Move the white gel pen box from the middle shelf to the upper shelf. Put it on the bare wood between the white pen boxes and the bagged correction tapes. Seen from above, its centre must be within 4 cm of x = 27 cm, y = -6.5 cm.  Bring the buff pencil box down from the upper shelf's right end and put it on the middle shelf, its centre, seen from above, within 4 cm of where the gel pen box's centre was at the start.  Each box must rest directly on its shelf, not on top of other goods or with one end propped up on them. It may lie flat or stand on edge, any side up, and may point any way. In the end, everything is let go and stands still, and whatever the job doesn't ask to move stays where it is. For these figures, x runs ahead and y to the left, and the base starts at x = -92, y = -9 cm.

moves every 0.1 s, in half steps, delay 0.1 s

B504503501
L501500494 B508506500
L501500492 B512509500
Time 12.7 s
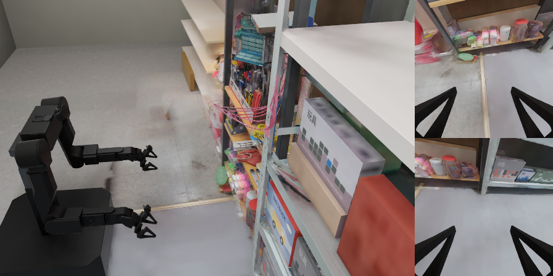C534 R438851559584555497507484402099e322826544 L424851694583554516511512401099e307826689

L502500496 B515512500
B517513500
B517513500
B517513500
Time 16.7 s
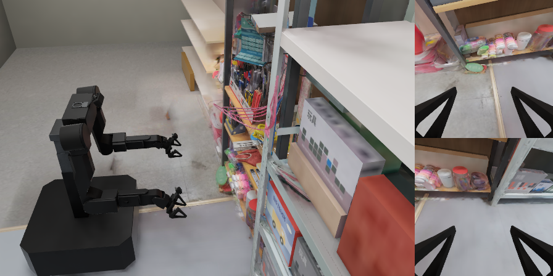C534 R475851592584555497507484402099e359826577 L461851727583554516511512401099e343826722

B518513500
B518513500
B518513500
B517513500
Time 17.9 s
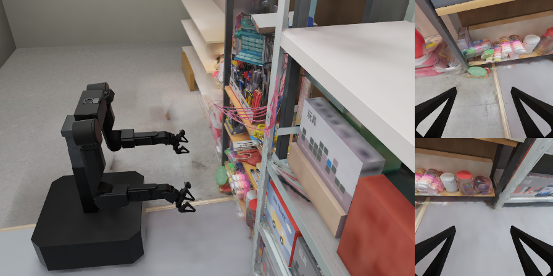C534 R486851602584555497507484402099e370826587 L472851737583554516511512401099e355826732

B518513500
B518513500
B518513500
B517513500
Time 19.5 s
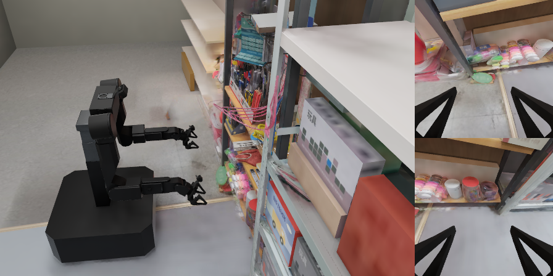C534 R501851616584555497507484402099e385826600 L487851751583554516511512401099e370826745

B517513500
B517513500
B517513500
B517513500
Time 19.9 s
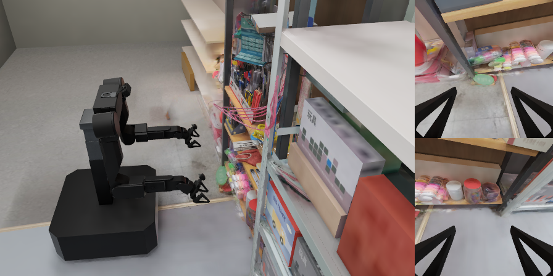C534 R505851619584555497507484402099e389826604 L491851754583554516511512401099e373826748

B518513500
B518513500
B518513500
B517513500
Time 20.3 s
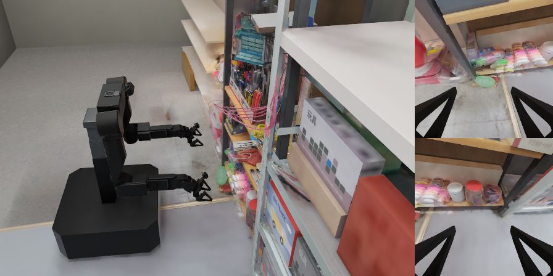C534 R509851623584555497507484402099e392826607 L495851757583554516511512401099e377826752

B517513500
B517513500
B517513500
B517513500
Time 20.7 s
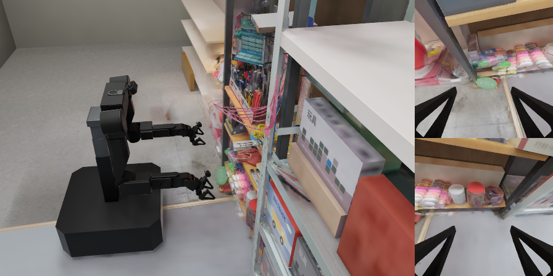C534 R512851626584555497507484402099e396826610 L498851761583554516511512401099e381826755

B517513500
B517513500
B517513500
B518513500
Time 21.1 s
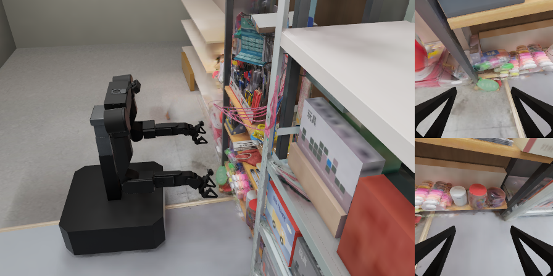C534 R516851629584555497507484402099e400826614 L502851764583554516511512401099e384826758

B518513500
B518513500
B517513500
B517513500
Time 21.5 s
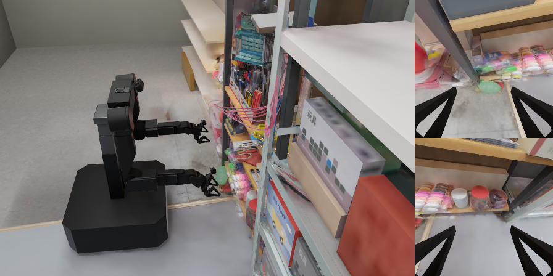C534 R520851633584555497507484402099e403826617 L506851767583554516511512401099e388826762

B513510500
B509507500
B506504500
hold
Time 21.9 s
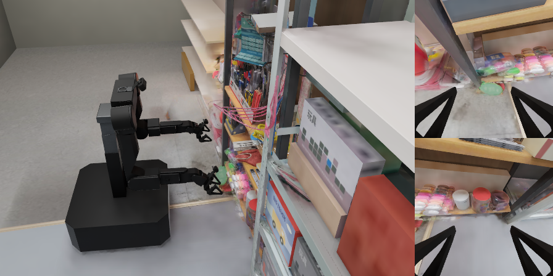C534 R523851635584555497507484402099e406826619 L508851770583554516511512401099e391826764

hold
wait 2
R505496513e506500503
R515488546504498498500e521500512
R530472596509496495500e544500525
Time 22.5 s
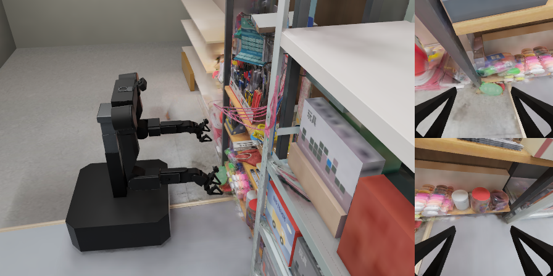C534 R523851636583555496506484401099e409826621 L509851770583554516511512401099e391826764

R545450647513492491500e568498541
R547434686517488490500e585494553
R536430697517488490500e589488557
R522432697513486491500e590482560
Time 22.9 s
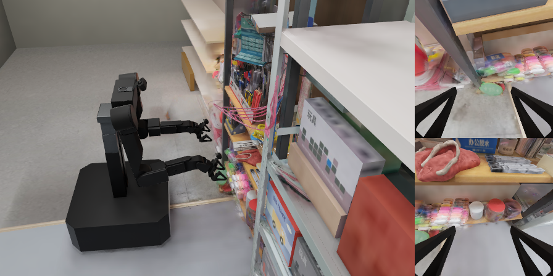C534 R530839665587549504508494400099e421824628 L509851770583554516511512401099e391826764

R509432688511486493500e586476559
R498434671509486495500e580472559
R491442644505486494500e567472551
R489458607503490494500e550476539
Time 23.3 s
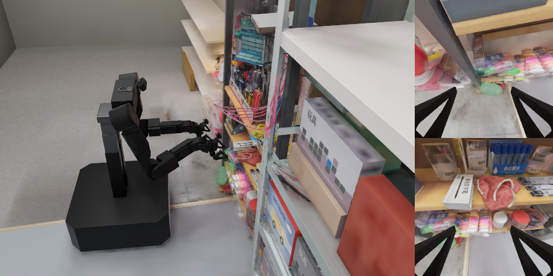C534 R531825698589544513515500401099e435820638 L509851770583554516511512401099e391826764

R491478565500494498500e532484525
R495496530e513492511
R501502510
R504502504
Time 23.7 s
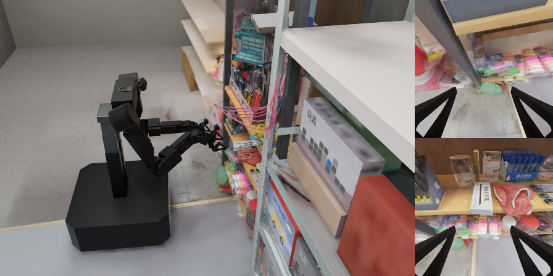C534 R529822705589543515517500401099e440818641 L509851770583554516511512401099e391826764

R504502504
R501500506
R504500504
R502500504
R502500504
R500500504
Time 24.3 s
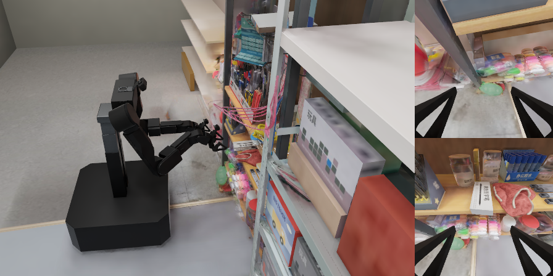C534 R529823705589543515517500401099e440818642 L509851770583554516511512401099e391826764

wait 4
R518510504
R533520507
R546526505498502504500
R548528503
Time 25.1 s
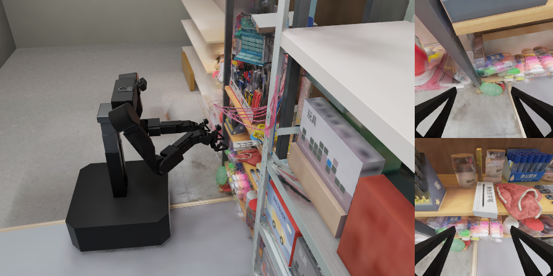C534 R533825709588544517519500402099e443816644 L509851770583554516511512401099e391826764

R549522495
R541520492e534476504
R537518494e534476502
R539510496494500499500
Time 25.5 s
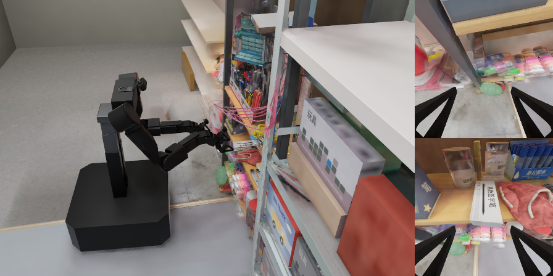C534 R542828710588544517518501402099e449812647 L509851770583554516511512401099e391826764

R535514494
R529516493
R516510498
R506504497
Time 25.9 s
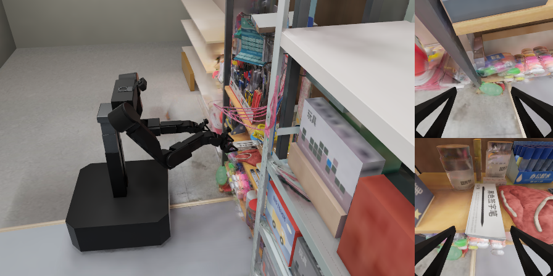C534 R547830711588545516519499402099e453809648 L509851770583554516511512401099e391826764

R503502492
R503502492
R503502492
R503502492
R503502492
R501502494
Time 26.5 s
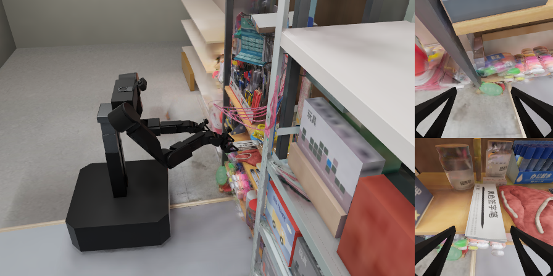C534 R547830710588545516518499402099e453809648 L509851770583554516511512401099e391826764

R500504496
R500502496
R500504496
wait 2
R498502500500500500460
R498502500500500500460
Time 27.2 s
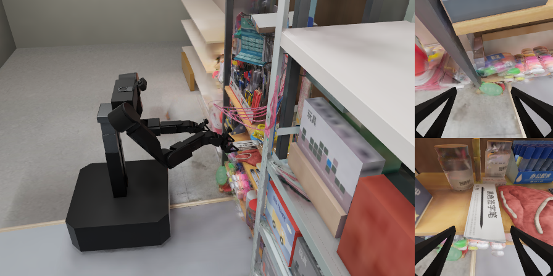C534 R548830710588545516518499402085e453809648 L509851770583554516511512401099e391826764

R498502500500500500460
R500500500500500500460
R500500500500500500460
R498500500500500500460
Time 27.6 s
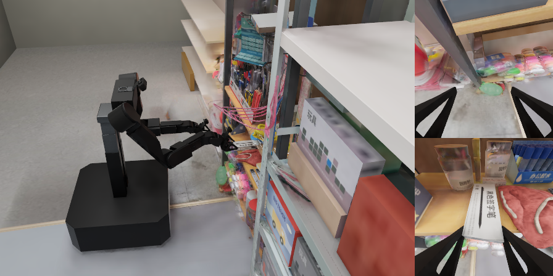C534 R548830710588545516518499402064e453809648 L509851770583554516511512401099e391826764

R498500500500500500460
R496480502
R492460501
R481440494
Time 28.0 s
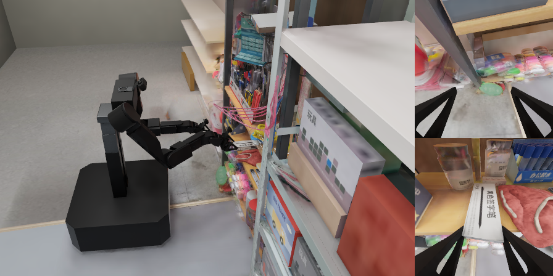C534 R546829710587548515517500401064e453809647 L509851770583554516511512401099e391826764

R474420483501498494490
R449412473501498490490
R423418466501496490490e481514430
R404424458503494492490e472516419
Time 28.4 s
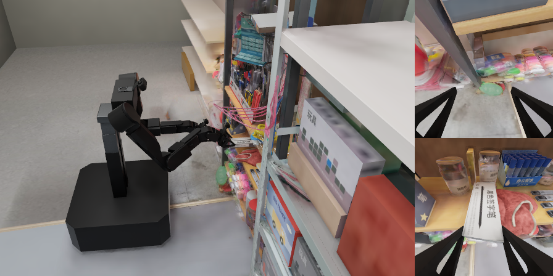C534 R538817703586549513515500401064e451810639 L509851770583554516511512401099e391826764

R403418448503494490490
R412406441505494490490
R420402439505492490490
R441394426503494488490
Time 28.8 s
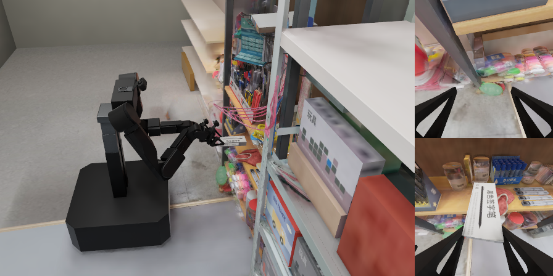C534 R523805689586549514516499401064e447811623 L509851770583554516511512401099e391826764

R454392417503494490490
R473390409503496490490
R488384404505496490490
R502378408503496488490
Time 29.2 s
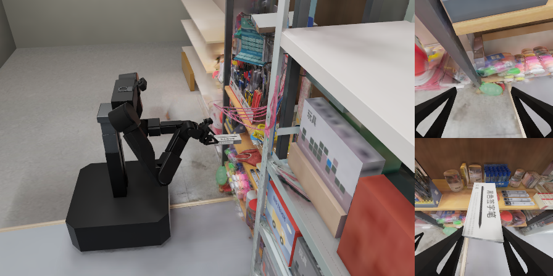C534 R516791672584551517520500402064e446805607 L509851770583554516511512401099e391826764

R506376408503498486490
R504396422501498488490
R503412436501498488490e507438434
R498436460501498492490e507448450
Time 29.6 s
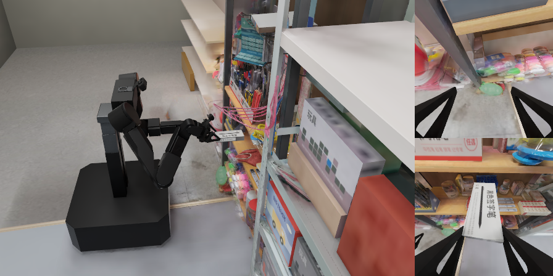C534 R518775657585549520522501402064e447795593 L509851770583554516511512401099e391826764

R499448470499500490490
R495466491501498492490
R494476499501498494490
R494478503501498494490
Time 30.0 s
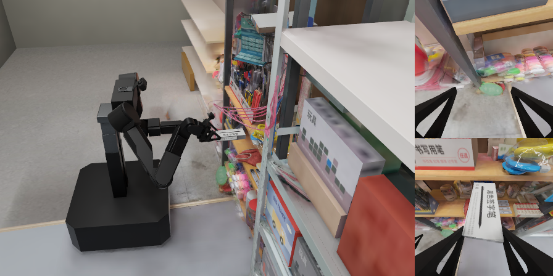C534 R518771653586548518521500402064e448790588 L509851770583554516511512401099e391826764

R494478501501498494490
R494478503501498494490
R494478501501498494490
R498482500
R500490498
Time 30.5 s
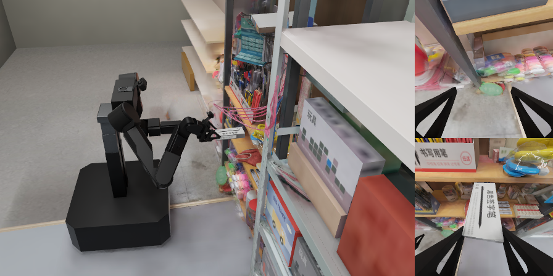C534 R518769653587546519522500402064e448790588 L509851770583554516511512401099e391826764

R500496500
hold
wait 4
R502480496
R505462490
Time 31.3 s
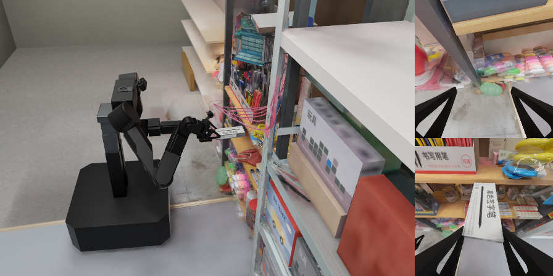C534 R517768653586547519522500402064e449788588 L509851770583554516511512401099e391826764

R520432484500498498490
R528424481e533428475
R562442486502502498490e539432488
R589474493
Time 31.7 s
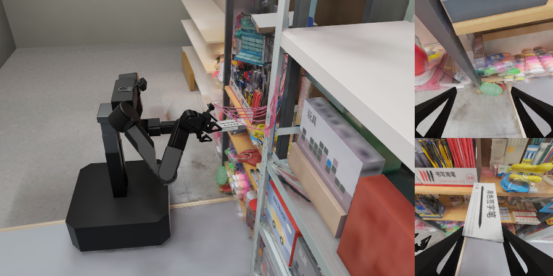C534 R522751651588541523525500403064e455780587 L509851770583554516511512401099e391826764

R606524509499504510490
R608536521501502512490
R604534521501504510490
R599532516499504508490e538484538
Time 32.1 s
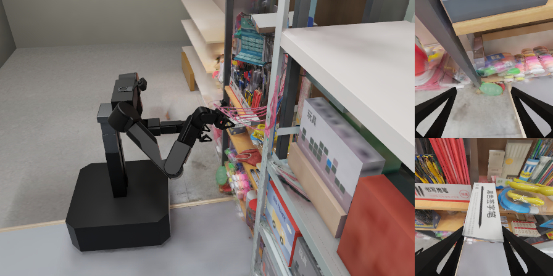C534 R541751654588542522525500403064e461775590 L509851770583554516511512401099e391826764

R575540514499504508490e527488529
R556542506499504508490
R540544506499502508490
R533544507499502508490
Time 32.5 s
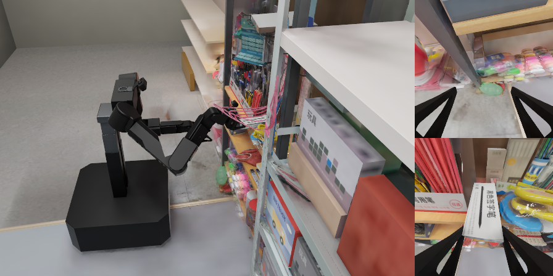C534 R551755655588543521524500403064e465773595 L509851770583554516511512401099e391826764

R525542509
R521542508
R513536507501500506490
R507534507501500508490
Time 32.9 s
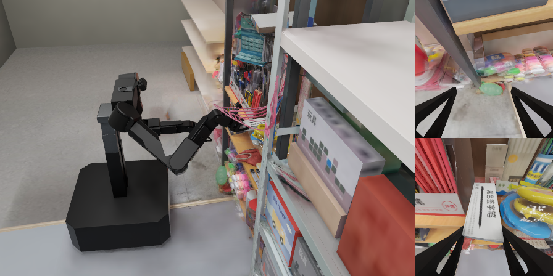C534 R555757655588542521523500403064e466773596 L509851770583554516511512401099e391826764

R503532506499500508490
R503532506499500506490
R503530506499500506490
R503530506499500508490
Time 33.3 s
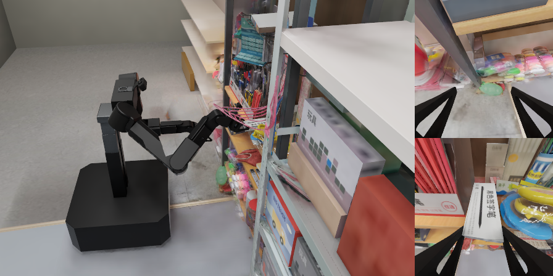C534 R555757655588542521523500403064e466774596 L509851770583554516511512401099e391826764

R503526506499500506490
R502520504
R500512502
R500506500
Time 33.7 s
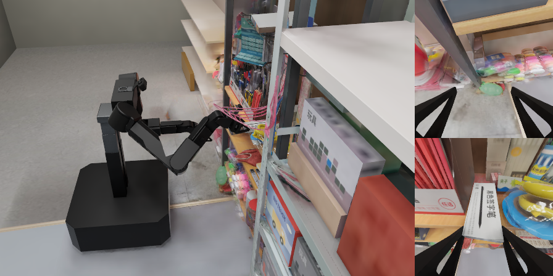C534 R555761656587544521523500403064e466774597 L509851770583554516511512401099e391826764

hold
hold
R500500500500500500521
R500500500500500500521
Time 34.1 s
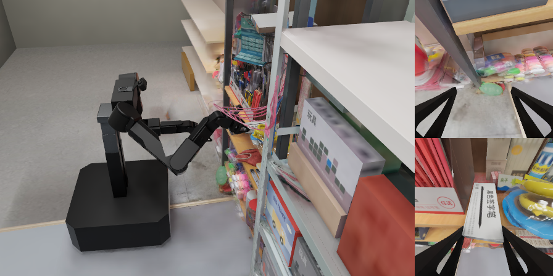C534 R555761656587544521523500403064e466774597 L509851770583554516511512401099e391826764

R500500500500500500519
hold
hold
hold
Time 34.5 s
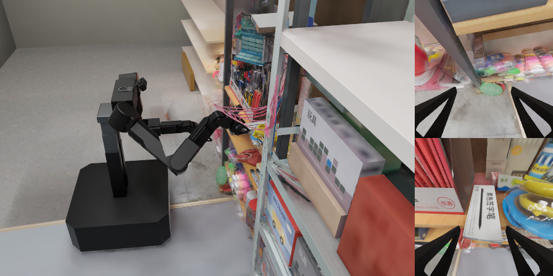C534 R556761656587544521523500403082e466775596 L509851770583554516511512401099e391826764

hold
R480498496
R463494492
R433488483
R417482471
R421478446499500494500
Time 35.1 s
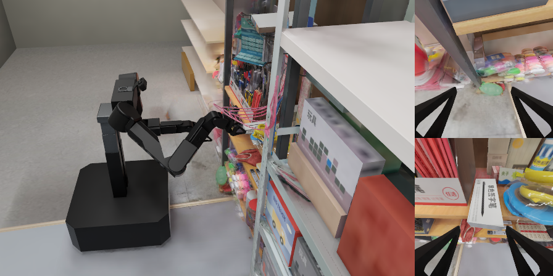C534 R546762654585548521524501403082e461776592 L509851770583554516511512401099e391826764

R436472423499502492500
R464478388501506494500
R484482370499508494500
R495486355499512494500
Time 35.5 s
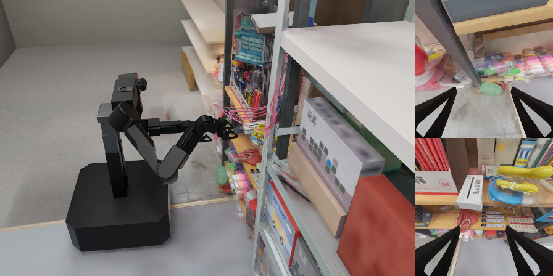C534 R538759637587545520522501403082e450774579 L509851770583554516511512401099e391826764

R499488353498512496500
R502494347498514498500
R506496344500514500500
R505496342500514500500
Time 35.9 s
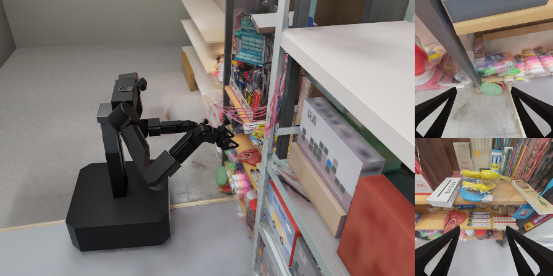C534 R538757612589542518520501402082e436770567 L509851770583554516511512401099e391826764

R505494340498516498500
R508496344498516500500
R513500353500514500500
R532502383500514500500
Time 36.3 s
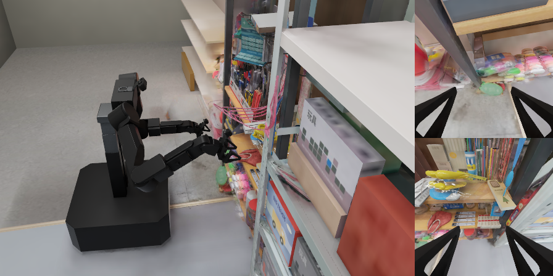C534 R540756587591540514515500401082e427764560 L509851770583554516511512401099e391826764

R544510408500512502500
R543496450500508498500
R535498477502506498500
R519502496
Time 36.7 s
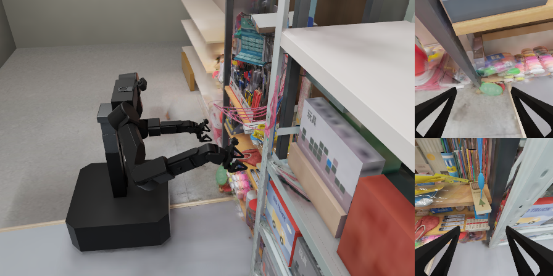C534 R547757575591540510510501401082e429762560 L509851770583554516511512401099e391826764

R509496495
R503490494
R503488494
R503488494
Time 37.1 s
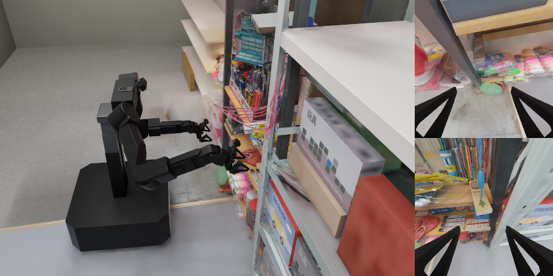C534 R548758575591540509510501400082e430763561 L509851770583554516511512401099e391826764

R500492496
hold
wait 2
R516512502498494502500
R534526505498486502500
